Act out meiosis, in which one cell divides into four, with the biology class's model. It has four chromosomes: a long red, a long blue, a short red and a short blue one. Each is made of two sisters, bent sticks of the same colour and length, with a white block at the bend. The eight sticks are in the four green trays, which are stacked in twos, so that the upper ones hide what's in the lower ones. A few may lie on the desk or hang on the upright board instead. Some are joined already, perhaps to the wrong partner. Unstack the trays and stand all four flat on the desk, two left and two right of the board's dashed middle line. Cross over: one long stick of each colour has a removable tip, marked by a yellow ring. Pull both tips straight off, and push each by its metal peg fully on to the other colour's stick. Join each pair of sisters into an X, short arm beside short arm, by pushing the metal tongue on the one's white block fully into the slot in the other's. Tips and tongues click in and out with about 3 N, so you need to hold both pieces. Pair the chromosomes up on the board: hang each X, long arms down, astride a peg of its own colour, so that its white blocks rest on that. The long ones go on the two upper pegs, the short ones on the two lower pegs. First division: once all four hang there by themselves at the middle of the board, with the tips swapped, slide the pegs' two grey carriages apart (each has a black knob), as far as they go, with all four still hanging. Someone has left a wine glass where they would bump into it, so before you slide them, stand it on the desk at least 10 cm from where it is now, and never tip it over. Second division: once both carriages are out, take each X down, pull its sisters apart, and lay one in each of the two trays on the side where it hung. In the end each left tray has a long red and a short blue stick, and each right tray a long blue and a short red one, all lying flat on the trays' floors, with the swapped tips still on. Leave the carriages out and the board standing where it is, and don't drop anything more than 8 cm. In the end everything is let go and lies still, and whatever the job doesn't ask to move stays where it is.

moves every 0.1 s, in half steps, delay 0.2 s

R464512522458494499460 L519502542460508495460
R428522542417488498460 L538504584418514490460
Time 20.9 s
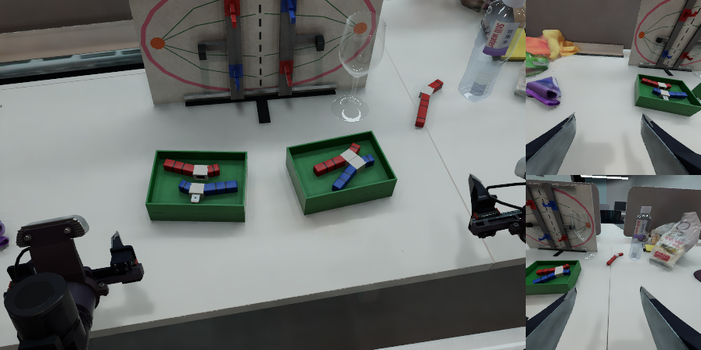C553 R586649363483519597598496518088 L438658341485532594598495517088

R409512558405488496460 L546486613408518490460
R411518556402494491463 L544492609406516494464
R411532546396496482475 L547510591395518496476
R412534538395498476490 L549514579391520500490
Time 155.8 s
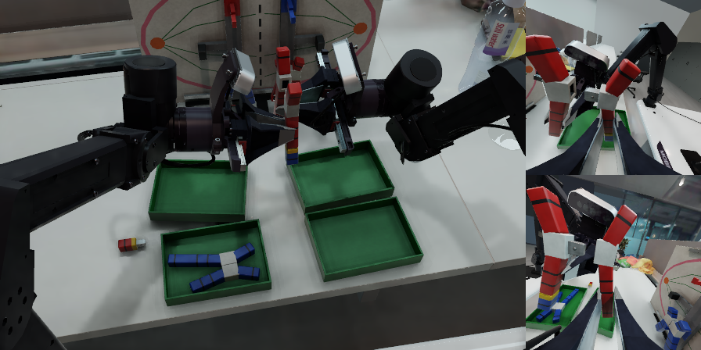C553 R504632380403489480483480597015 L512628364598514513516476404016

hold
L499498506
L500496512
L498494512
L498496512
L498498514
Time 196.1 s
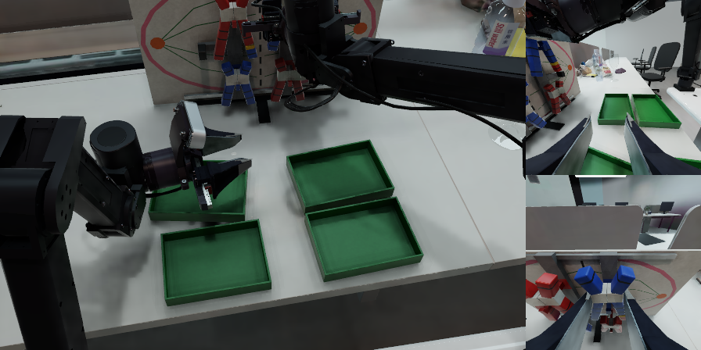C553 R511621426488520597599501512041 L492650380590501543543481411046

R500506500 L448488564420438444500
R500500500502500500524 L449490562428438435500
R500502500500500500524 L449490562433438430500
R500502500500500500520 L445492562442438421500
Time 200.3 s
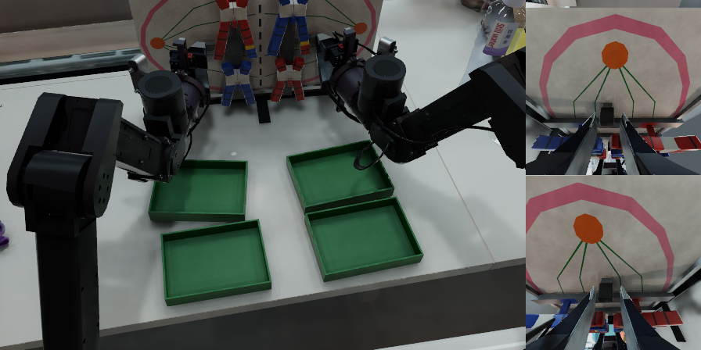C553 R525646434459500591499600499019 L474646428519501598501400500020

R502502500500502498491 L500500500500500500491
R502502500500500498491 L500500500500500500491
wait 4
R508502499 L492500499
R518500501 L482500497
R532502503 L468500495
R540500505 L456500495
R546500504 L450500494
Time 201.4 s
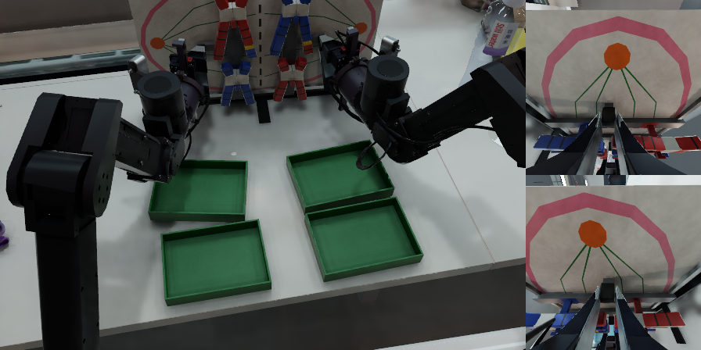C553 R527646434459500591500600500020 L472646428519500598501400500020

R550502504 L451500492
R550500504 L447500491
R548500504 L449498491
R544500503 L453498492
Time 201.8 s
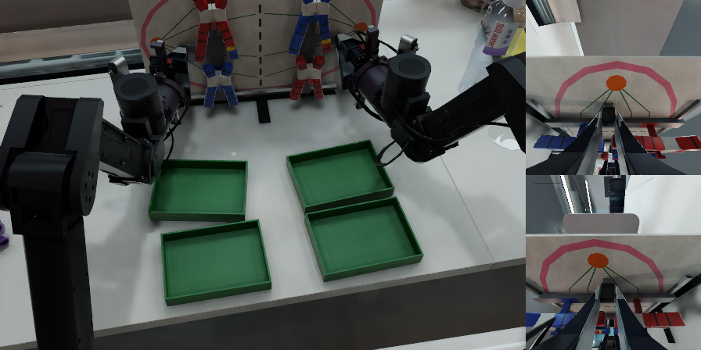C553 R536646435459500591500600500020 L464646427520500598501400500020

R542500503 L455500492
R534500502 L463498492
R530500501 L469498493
R520500499 L477498494
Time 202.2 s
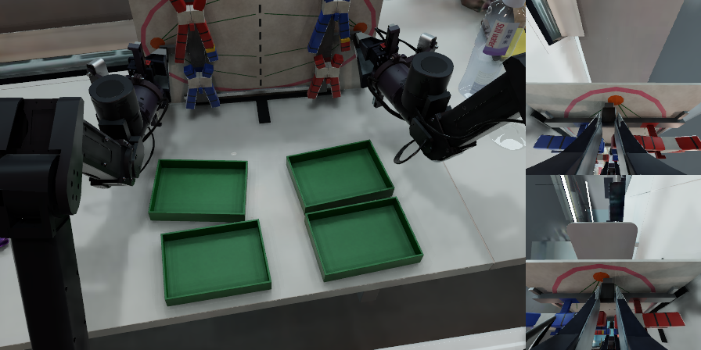C553 R544646436459500591500600500020 L456646426520500598501400500020

R516500501 L483498495
R508500499 L489498496
R506500499 L492498497
R506500499 L492498497
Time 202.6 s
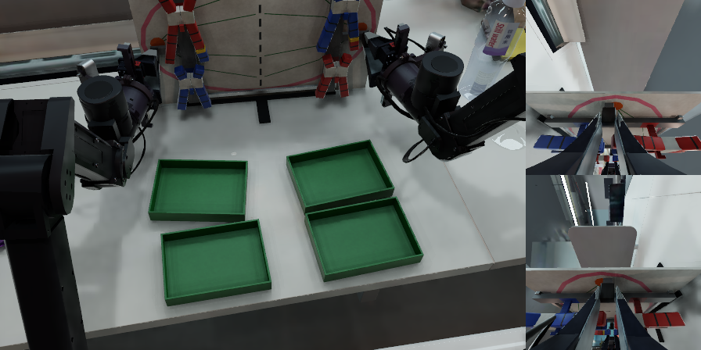C553 R546646436459500591500600500020 L454646426520500598501400500020

R506500499 L492498497
R506500499 L494498497
R506500499
R506500501
R504500501
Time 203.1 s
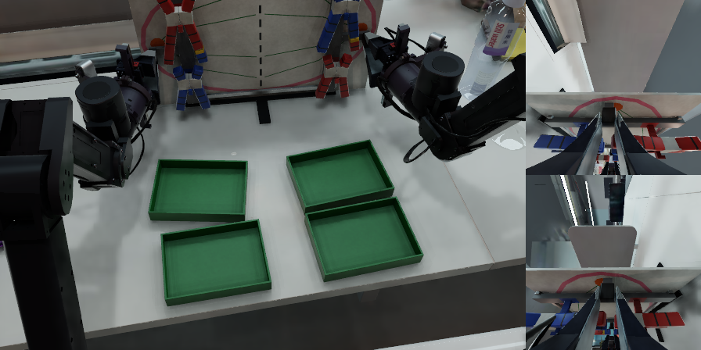C553 R546646436458500591500600500020 L453646425520501598501400501020

R504500501
R504500501
R504500503
R504500503
R504500503
R504500503
R504500503
R504500503
R504500503
R504500501
R504500501
R504500503
R504500503500502502514 L498500502500498500514
R504500501498502502510 L498500502500498500511
R496498499500500500506 L502500500500500500507
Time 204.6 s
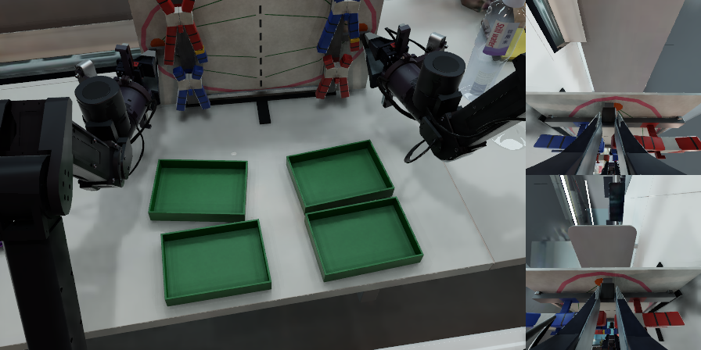C553 R547646436459501591500600499023 L452645425519501598501400501023

R475492492504492501500 L525504498500508500500
R477490492504492501500 L527504498500510500500
R487490496504494501500 L516502499500506500500
R492494497 L506502499
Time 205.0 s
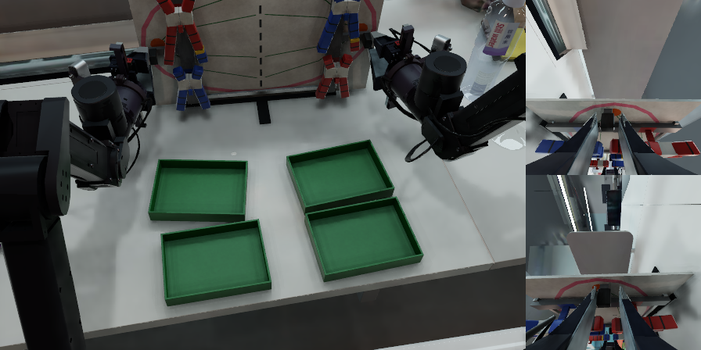C553 R548647437461502592500600498030 L451645426518500598501400500030

R494496497 L504502501
R512496467 L496504465
R528500434 L490504429
R532498432 L490492425503498517500
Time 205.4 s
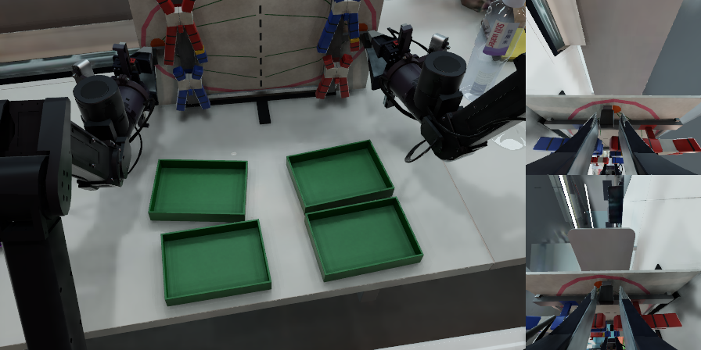C553 R548647434460501592500600498030 L452646423519501598501400501030

R528494444 L494480440509494532500
R518498469 L508480465509488564500
R507500485 L517482485508484587500
R503502494 L523482496505482604500
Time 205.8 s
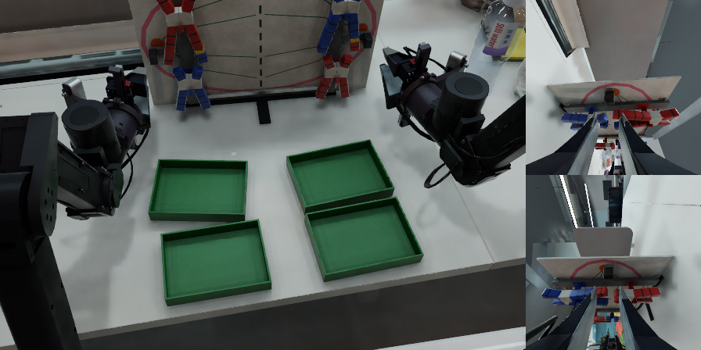C553 R552646423460500591499600499030 L452644411516502599519402498030

L521488497501480612500
L521490497497480615500
L518486499494482617500
L518484499490482618500
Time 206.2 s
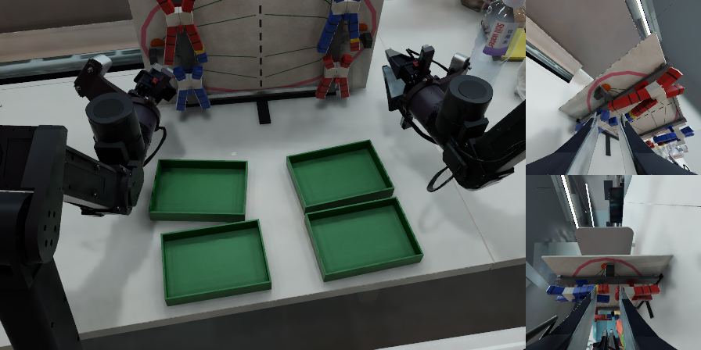C553 R553646423459500591499600499030 L458640410505506600576434500030

L518484499488484618500
L516488499487486601500
L511490498487488587500
L502496498491492555500
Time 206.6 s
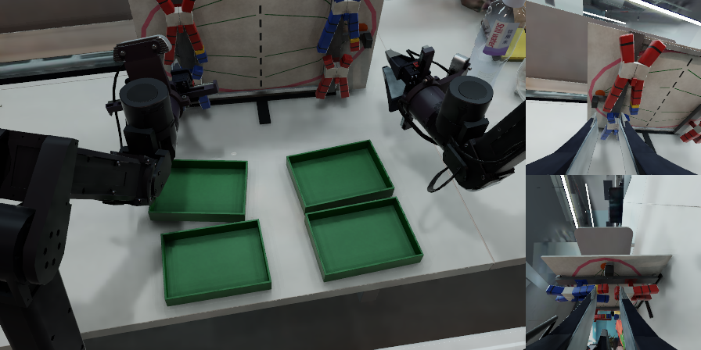C553 R553646422459501591499600499030 L463637410491510599600504508030

L498498500493496529500
L494498499496496511500
L496498499
L496498499
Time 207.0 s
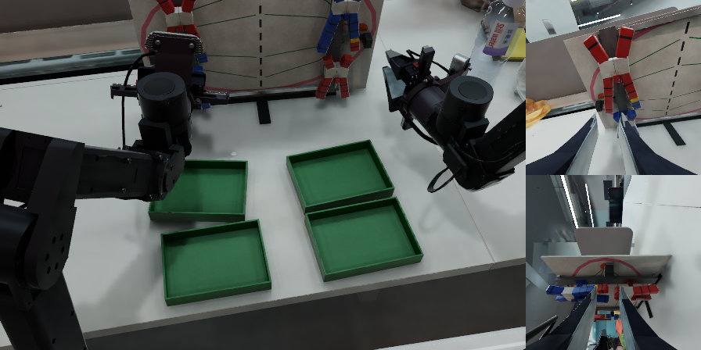C553 R553646422459501591499600499030 L464636410488511599597523509030

hold
hold
hold
hold
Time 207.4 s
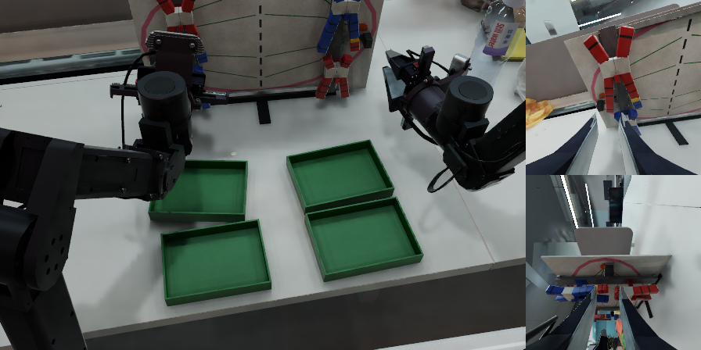C553 R553646422459501591499600499030 L464636410487511598597524510030

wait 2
L499498520502502498500
L497498540504504499500
L497504544
L500506538
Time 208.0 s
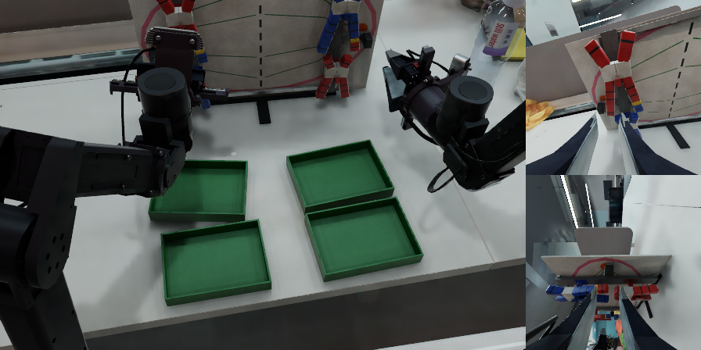C553 R553646422459501591499600499030 L463635414487510599597523510030

L502504535
L500508535
L501512520
L503510507
